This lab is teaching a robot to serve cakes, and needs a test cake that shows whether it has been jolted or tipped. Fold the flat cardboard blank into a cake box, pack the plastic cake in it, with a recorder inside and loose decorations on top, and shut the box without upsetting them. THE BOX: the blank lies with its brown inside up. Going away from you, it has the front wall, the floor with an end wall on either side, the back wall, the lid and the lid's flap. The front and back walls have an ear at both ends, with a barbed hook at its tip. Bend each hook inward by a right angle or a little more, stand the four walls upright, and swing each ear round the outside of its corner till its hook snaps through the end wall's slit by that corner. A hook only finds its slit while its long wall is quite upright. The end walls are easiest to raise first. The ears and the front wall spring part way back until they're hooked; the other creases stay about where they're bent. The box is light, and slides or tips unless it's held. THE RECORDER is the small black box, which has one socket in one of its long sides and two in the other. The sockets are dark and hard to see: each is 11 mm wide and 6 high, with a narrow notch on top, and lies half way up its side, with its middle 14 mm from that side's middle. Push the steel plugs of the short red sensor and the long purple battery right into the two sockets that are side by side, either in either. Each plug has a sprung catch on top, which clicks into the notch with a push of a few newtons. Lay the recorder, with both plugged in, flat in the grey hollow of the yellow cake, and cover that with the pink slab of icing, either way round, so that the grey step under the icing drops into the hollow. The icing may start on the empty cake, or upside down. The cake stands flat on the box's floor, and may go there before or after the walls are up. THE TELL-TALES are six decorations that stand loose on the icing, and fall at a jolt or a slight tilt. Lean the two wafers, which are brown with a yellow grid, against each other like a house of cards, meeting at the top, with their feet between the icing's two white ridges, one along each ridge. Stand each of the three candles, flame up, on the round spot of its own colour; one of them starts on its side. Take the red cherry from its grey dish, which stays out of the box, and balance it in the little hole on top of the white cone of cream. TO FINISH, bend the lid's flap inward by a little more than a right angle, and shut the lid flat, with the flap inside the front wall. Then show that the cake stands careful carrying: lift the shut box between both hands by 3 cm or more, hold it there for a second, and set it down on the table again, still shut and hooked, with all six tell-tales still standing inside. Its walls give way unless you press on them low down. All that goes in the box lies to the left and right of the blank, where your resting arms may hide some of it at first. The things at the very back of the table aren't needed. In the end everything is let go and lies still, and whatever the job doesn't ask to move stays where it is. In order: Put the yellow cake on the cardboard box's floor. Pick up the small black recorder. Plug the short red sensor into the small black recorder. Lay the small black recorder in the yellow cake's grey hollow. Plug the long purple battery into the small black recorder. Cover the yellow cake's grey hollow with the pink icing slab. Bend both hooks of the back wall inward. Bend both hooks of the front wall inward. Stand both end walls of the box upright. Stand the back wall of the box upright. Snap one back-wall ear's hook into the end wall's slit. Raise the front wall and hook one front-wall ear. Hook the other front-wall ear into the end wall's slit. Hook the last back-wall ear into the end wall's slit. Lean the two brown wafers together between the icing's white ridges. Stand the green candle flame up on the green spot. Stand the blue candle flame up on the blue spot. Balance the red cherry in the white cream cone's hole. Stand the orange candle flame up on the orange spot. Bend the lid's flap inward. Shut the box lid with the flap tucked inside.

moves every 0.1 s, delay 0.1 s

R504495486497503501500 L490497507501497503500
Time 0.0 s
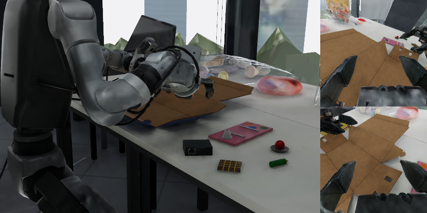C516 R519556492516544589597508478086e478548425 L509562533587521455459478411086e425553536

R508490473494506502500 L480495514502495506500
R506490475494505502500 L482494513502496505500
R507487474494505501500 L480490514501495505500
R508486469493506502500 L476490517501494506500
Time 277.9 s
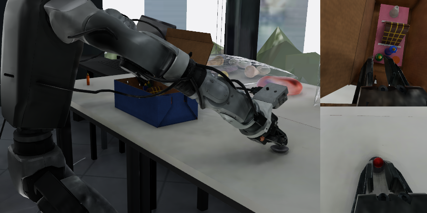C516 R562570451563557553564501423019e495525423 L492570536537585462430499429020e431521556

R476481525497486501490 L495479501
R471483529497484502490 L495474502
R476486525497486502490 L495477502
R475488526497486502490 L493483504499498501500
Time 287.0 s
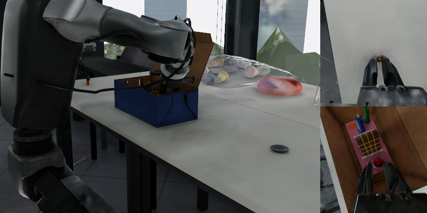C516 R505561509483578560597502525019e504522439 L436580605549585518539497408009e406518555

hold
hold
hold
hold
R500500499500500500514
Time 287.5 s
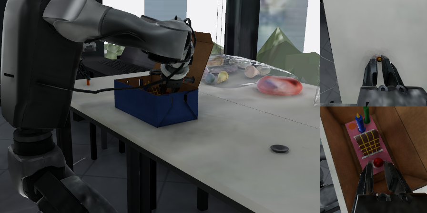C516 R505561509483578560597502525019e504522439 L436580605549585518538498408009e406518555

R500500499500500500510
R500500500500500500506
hold
hold
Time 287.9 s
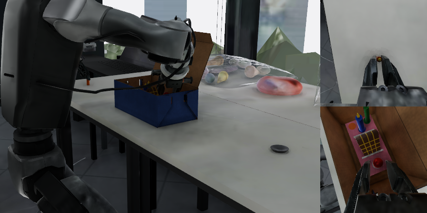C516 R505561509483578560597502525029e504522439 L436580605549585518539498408009e406517555

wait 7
R500495498 L501491499
R500490497 L501483498500501500492
R500486497 L509481487500507500492
R499483498 L516483478500512499492
R499480497 L522485469499515499492
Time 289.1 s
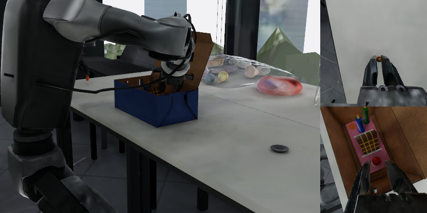C516 R505558508484579559597501525029e504520438 L437575603549586516535498406009e404513554

R499477496 L525486466499515499492
R498476496 L526485465500514498492
R499477494 L524486465500513499492
R499478493 L525486464499513499492
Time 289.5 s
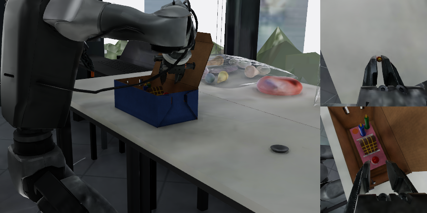C516 R506551506484579560597501525029e504516436 L444570593551586508519498402009e401506552

R500479492 L525486465499513499492
R505485484504501501500 L525485465500512498492
R510491475506503502500 L524485465500511498492
R512494473507504501500 L524486465500511499492
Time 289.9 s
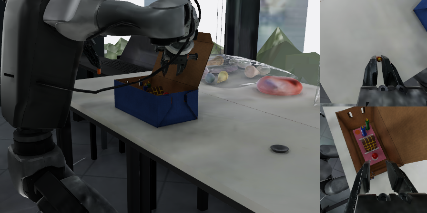C516 R508546501484578561597502523029e502512432 L451565581552586500505497400009e399501551

R512492474508503500500 L524486465500512499492
R513492473509503500500 L523486465500512499492
R515492472509503500500 L522486466501511499492
R516491474510503500500 L523486465501511499492
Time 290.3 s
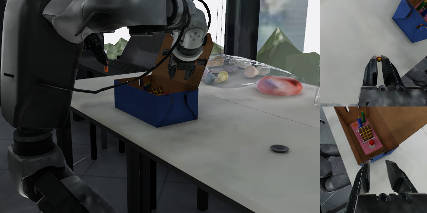C516 R512545488486574566599503517029e494507421 L459561569551585493492496400009e400500550

R515492475509503500500 L523487463500511499492
R514494475508504501500 L523488464500511499492
R509495485506503500500 L522489464500512499492
R505496493504502500500 L522490464500512499492
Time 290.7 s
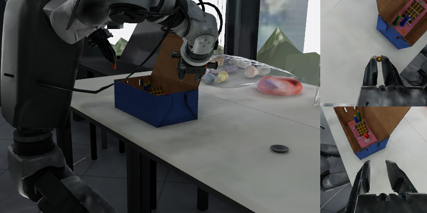C516 R517544479489568573599502513029e489502418 L466557557551585486478496402009e402502552

R502498498 L521491465500512500492
R502500498 L520493466501512500492
R502501498 L520495466501512500492
R502501498 L520496466501512500492
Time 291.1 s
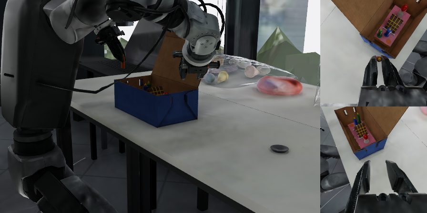C516 R518543478489566574599501514029e488501418 L474554545548585478465496407009e410508556

R502501498 L520500465501514500492
R501501498 L518504466501515500492
R501501498 L515504475501512499492
R501501498 L512510486502508498492
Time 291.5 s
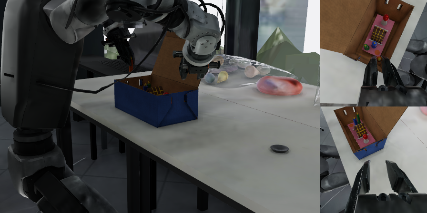C516 R518543478490566574599500513029e488501418 L481554532543585469449494414009e421512558

R501501498 L510515492502505498492
R501501498 L509515494501504498492
R501501498 L508512496501503497492
R501501498 L507510498501502497492
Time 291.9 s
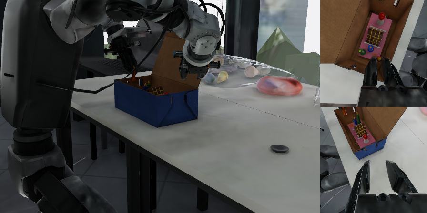C516 R518543478490566574599501513029e488501418 L482560529540585467444494417009e425516558

L506508498501502497492
L506506498501502497492
L506505499501501497492
L506505498501501497492
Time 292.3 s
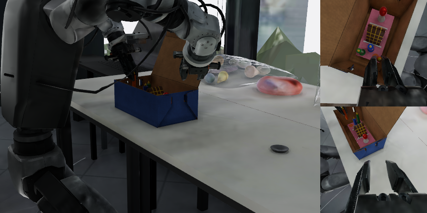C516 R518543478490566575599501512029e488501418 L482564529540585467444495418009e425518557

L506505498501501497492
L506504498501502497492
L506500498501502497492
L506498498501502497492
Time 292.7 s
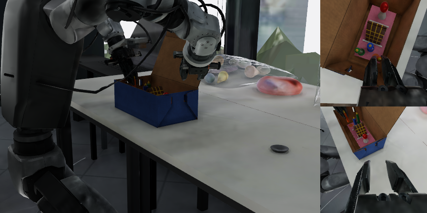C516 R518543478490566575599501512029e488501418 L483567529540586467444495418009e425519557

L505497498500501497492
L505497498500501497492
L505496498501501497492
L506495498501501497492
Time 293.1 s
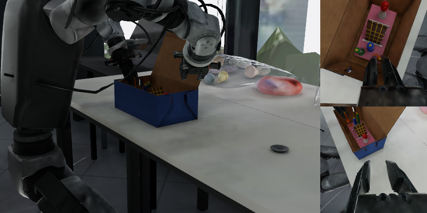C516 R518543478490566575599501512029e488501418 L483568529540585467444494418009e425520557

L505495498501501497492
L505495498500501497492
L506495498500502497492
L505495498500502497492
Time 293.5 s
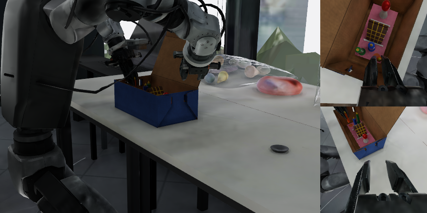C516 R518543478490566575599501512029e488501418 L483568529540586468444495417009e425520557

L506495498501501497492
L506495498501501497492
L505496498501501497492
L505495497500502497492
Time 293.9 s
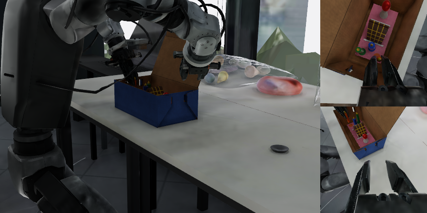C516 R518543478490566575599501512029e488501418 L483568529540586468444495417009e425520557

L505495497500502497492
L505495497500502497492
L505495498501501497492
L505495498501501497492
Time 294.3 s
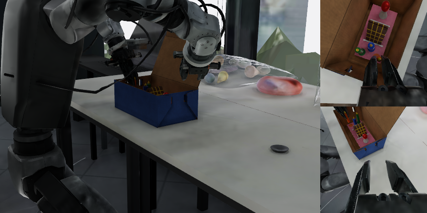C516 R518543478490566575599501512029e488501418 L483568529540585467444495417009e425520557

L505496498501501497492
L505495497500502497492
L505495497500502497492
L505495497500502497492
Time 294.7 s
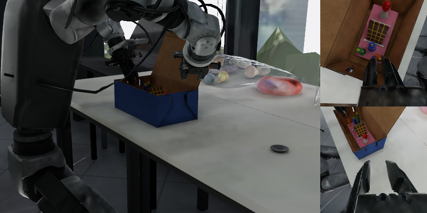C516 R518543478490566575599501512029e488501418 L483568529541585468444495417009e425520557

L505495498501501497492
L505496498501501497492
L505496498
L504495498500502497492
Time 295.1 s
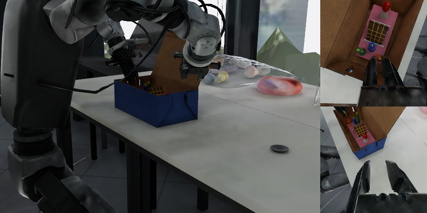C516 R518543478490566575599501512029e488501418 L483568529541585468444495417009e424520557

L504495497500502498492
L505495497500502497492
L506496497501502497492
L505496498501501497492
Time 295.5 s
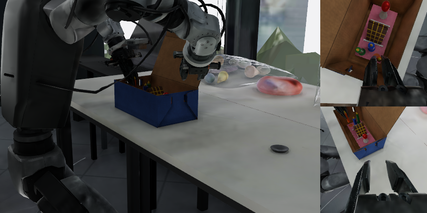C516 R518543478490566575599501512029e488501418 L483567529540585467444495417009e424519557

L505496498501501497492
L505496498501501497492
L505495497500502497492
L504495497500502498492
L505495497
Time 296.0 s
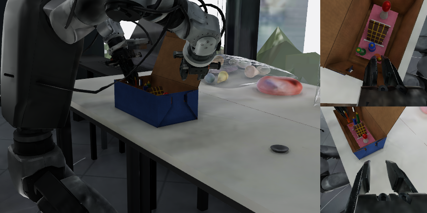C516 R518543478490566575599501512029e488501418 L483568529541585467444495417009e424520557

L505495498501501497492
L505496498501501497492
L505496498501501497492
L505495497500502497492
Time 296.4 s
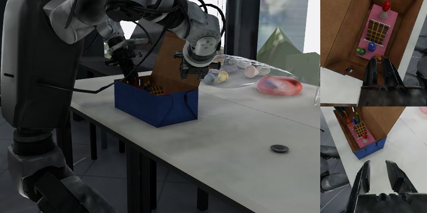C516 R518543478490566575599501512029e488501418 L483568529541585468444495417009e424520557

L505495497500502497492
L505495497500502497492
L505496498501501497492
L505496498501501497492
